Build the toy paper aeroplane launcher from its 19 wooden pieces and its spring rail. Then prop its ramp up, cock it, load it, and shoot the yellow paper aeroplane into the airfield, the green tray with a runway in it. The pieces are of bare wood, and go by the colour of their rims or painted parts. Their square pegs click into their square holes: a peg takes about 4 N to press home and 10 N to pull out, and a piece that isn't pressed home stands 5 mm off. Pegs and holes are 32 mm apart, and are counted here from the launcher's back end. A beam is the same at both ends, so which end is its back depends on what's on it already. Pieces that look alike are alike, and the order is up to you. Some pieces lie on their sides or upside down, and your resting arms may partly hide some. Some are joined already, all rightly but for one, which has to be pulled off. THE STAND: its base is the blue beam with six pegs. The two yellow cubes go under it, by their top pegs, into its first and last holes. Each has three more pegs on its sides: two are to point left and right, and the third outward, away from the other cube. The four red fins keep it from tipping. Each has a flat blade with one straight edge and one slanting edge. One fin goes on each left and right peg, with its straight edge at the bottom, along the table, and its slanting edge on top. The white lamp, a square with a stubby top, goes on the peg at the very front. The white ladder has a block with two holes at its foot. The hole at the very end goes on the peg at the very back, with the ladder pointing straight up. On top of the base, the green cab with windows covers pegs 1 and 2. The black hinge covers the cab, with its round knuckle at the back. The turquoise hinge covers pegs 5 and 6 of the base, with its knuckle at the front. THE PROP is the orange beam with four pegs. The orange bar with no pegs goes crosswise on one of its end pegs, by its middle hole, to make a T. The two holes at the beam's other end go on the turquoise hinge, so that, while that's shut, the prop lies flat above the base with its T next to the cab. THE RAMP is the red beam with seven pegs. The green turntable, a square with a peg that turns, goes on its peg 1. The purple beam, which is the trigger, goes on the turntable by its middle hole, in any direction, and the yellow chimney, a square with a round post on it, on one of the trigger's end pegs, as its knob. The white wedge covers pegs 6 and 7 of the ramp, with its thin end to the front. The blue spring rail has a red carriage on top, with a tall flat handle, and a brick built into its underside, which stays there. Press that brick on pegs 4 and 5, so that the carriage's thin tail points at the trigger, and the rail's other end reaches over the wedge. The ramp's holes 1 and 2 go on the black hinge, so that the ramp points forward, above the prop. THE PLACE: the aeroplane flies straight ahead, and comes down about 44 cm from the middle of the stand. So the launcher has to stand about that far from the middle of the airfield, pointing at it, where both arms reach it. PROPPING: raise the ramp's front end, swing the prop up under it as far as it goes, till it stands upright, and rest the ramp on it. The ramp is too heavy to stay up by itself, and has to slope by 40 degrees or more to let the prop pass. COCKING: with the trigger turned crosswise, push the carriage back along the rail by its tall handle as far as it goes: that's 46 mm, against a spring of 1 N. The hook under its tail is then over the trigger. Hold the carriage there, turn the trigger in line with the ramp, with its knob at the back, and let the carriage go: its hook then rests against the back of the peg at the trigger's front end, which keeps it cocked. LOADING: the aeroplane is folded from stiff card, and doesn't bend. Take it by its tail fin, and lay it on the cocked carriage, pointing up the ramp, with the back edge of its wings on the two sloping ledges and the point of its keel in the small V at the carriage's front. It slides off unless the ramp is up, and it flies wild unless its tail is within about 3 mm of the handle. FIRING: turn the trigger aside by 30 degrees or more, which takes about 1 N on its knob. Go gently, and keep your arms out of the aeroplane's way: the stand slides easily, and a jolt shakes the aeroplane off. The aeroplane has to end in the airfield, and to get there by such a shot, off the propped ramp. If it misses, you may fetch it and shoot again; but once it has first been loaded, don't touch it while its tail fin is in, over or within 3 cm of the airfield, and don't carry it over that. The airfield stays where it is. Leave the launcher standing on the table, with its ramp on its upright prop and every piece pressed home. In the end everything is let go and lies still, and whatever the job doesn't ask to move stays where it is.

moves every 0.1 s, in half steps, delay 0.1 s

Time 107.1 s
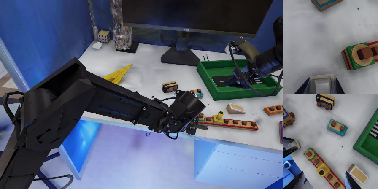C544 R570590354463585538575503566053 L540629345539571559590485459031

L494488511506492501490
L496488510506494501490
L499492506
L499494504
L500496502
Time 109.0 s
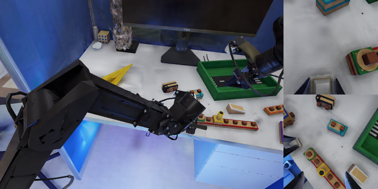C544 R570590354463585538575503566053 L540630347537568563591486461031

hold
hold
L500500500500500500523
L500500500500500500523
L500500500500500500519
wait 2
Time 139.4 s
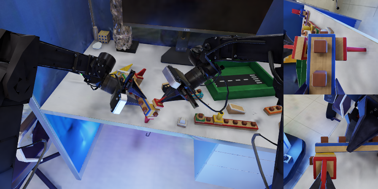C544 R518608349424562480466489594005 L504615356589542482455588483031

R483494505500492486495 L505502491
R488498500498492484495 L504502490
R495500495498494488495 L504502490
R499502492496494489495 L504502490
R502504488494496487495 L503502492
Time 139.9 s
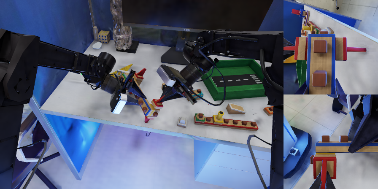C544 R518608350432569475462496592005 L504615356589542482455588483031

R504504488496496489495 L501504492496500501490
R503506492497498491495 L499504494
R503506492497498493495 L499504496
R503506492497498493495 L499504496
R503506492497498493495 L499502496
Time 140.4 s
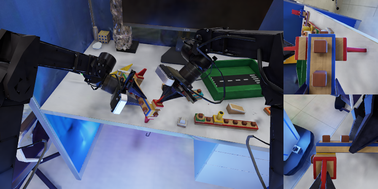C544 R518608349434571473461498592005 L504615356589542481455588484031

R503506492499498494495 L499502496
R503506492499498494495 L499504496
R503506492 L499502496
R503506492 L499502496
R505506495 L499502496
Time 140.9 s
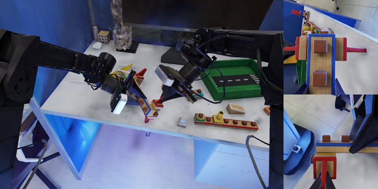C544 R518609349435571473460498592005 L504615356589542481455588484031

R505504495 L498502498
R505504495 L498502498
R505504495
R503502494
R503502496
R503502496
R503502496
R503502496
R503502496
hold
L497500504
R501502504 L497500506
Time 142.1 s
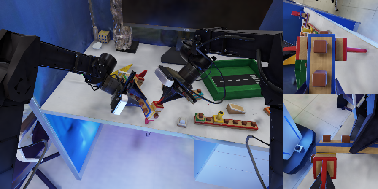C544 R518609348436572472460500591005 L504615354588542480454587482031

R501502504 L499500506
R501502504 L499500504
R498514498498500498495 L502500502
R495526491497498495495 L504498503
R497526491497498493495 L504498503
R498530490497492491495 L505496505506500499490
R500536488498490490495 L507494505507502497490
R500538486498490490495 L507494507507502497490
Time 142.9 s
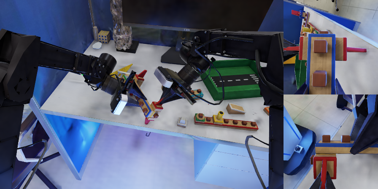C544 R517610348436571472460501592005 L504615355589542480455587481031

R500536486496496489495 L507494505507502497490
R498534488494500489495 L507494505507502497490
R500528490496500489495 L505496505506502499490
R499522492497498491495 L503496505
R499518494499496494495 L504498503504500499490
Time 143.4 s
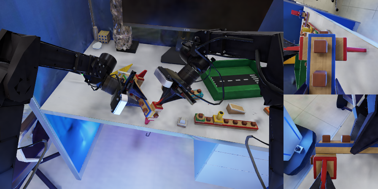C544 R517610348436571472461501592005 L504615355588542480454587481031

R499514496501496496495 L502500502
R499510494 L500500502502500500490
R499512494
R501512494
R499512494
R499512494
R499512494
R499512494
R501512494
R501512494
R499512494
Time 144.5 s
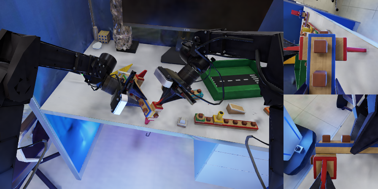C544 R517610348436571472461501592005 L504615355588542480454587481031

R499512494
R499512494
R499512494
R499512494
R501504496500498498495 L500500500
R500498500502498500495 L498500498
R500498500502498500523
R500498498502500500523
R496496501502500502516
R488488514507502509500
R488488514507500509500
R487488516507500509500
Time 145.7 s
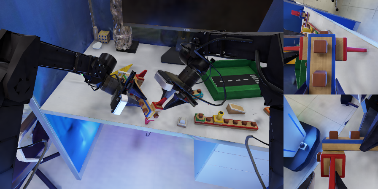C544 R519611346440574469459505591027 L504615355589542480454587482031

R488488514507502509500
R502468516505502509500
R515446521503500509500
R539440510506498501500
R559452497509494495500
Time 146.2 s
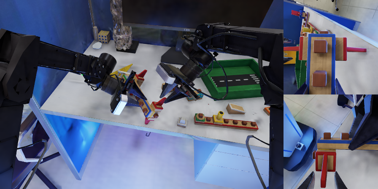C544 R520606349438573472459500591027 L504615355589542481455587482031

R566456494513492492500
R558472489522486487526
R551492482527480480526
R539510482528476476514 L501502504495494507490
R530518488530476476500 L503500507492486513490
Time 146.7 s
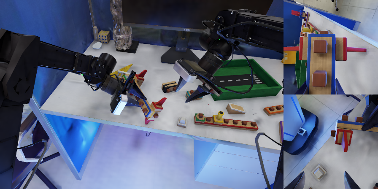C544 R534600346449583477451494587051 L504615355588542481454587482031

R524522492530476476500 L505502509487478520490
R521522495532476477500 L506500511484474522490
R519522497532476477500 L508502513484472522490
R518520499532476477500 L508502513485472520490
R518518503532476477500 L508500513483474518490
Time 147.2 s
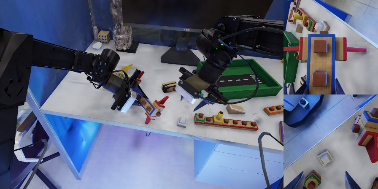C544 R539606341470595488433488573052 L505616356583555491445576466031

R518518503532478477500 L510500512483474518490
R517518505534478475500 L509502509481474517490
R517516507534480475500 L507502507479474517490
R515512508534480475500 L507502505477474515490
R515512508534480477500 L510502504476474514490
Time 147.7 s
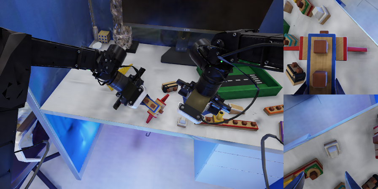C544 R543611339490599506419488557052 L506617359573568500442561446031

R515510510536482477500 L510504502474474512490
R513508510536484475500 L510504498474476510490
R508506511538484476500 L511504496472476508490
R508506511538484476500 L513504494471476506490
R502508512538486476500 L514506490469476505490
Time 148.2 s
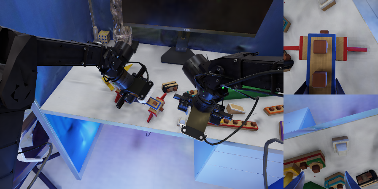C544 R546615338506595530409493541052 L506619361562578504448544427031

R496510512538488476500 L514506488469478503490
R476516510533490483500 L517504484469480501490
R466518511528492488500 L517504482472484498490
R464518511523496493500 L519502481476488496490
R474512510517498495500 L521500481481492495490
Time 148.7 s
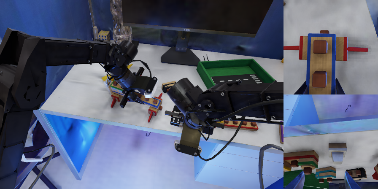C544 R542620337516585551404500530052 L505622363554584503460528413031

R483512516512500498500 L519500479479492495490
R491514517510502500500 L519502479477492494490
R493512517508502499500 L522502477477492492490
R494508515508502499500 L522502477479494493490
R496506514508502499500 L522500475481496491490
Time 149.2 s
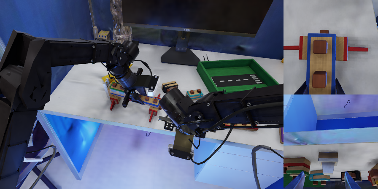C544 R539625338517582555404501528052 L505623364551586501468521408031

R498502512506502501500 L520504475473488492490
R498498510 L518510474466482495490
R499496508 L518510472464482494490
R499494508 L517508470465482493490
R499494508 L517504468471490491490
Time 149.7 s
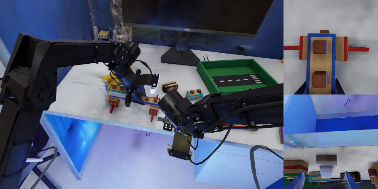C544 R538626339517581556404501528052 L504625364548588499479510403031

R499496508 L519500469479498491490
R499496508 L521498469481502489490
R501496506 L521498471483502489490
R501496504 L521498471483502489490
L521498471483502489490
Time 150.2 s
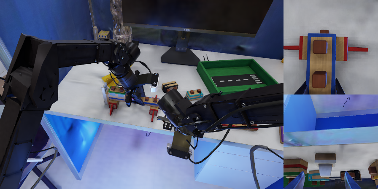C544 R538626340517580557404500529052 L504625364548588497483506402031

L521498471485502490490
L518496476489502490490
L515496480491502491490
L515496480489502490490
L515496480489502492490
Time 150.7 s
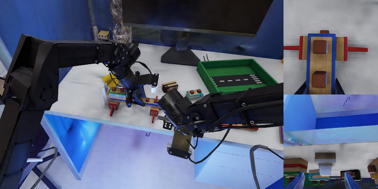C544 R538625340517580557404500529052 L505625363549587496483505402031

L515496480489502492490
L515496480489504492490
L515496484493502493490
L509496491495502493490
L507496497
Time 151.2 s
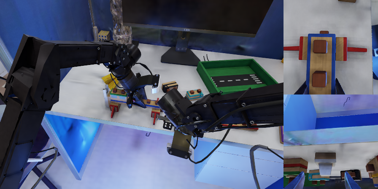C544 R538625340517580557404500529052 L506625361551586492482501402031

L504496499
L504496501
L502496502
L502496502
L502496502
hold
L500498502
hold
L499498504
L500498502
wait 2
R502514510502498498500 L500498502502500500514
R507528521 L502498502502500500509
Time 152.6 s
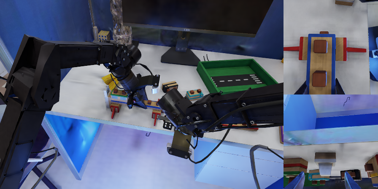C544 R538626340517580558404499529052 L506625360552585490482500402032

R508538526 L491474505502500500507
R506538525 L478452511
R500524514498498502460 L476428512
R498512502498498502460 L482416511506496499500
R496506497498498502461 L485416508506496499500
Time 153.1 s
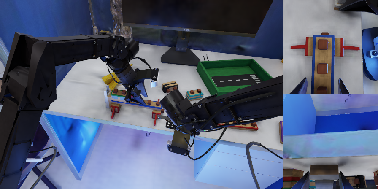C544 R540631345518579558405499530034 L505617360553584490482499402040

R498506498498498500470 L483418505505496497513
R498506498498498500470 L477418505505496497513
R498506498498498500470 L475420504505496497507
R498506498 L452444511503498494500
R499504496 L431468516497502491500
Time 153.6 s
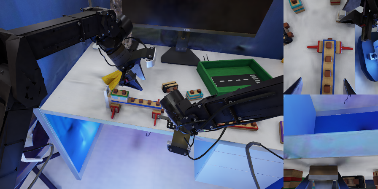C544 R540631346518579559404499529030 L501599361557582493484503401052

R499504496 L420482518496504489500
R499504496 L443490513499502494500
R499504496 L450502510499502492500
R500504498 L444508508498504488500
L425506513498502486500
